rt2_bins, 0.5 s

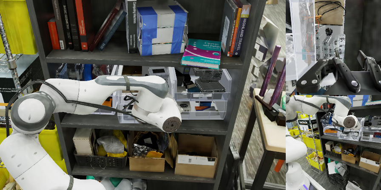R 632 -183 643, 96 24 -11, 11 3 99, 44. Camera -408 -273 1285, 82 12 -56, 15 -99 0

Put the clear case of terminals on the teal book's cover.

0 151 125 125 129 127 129 127
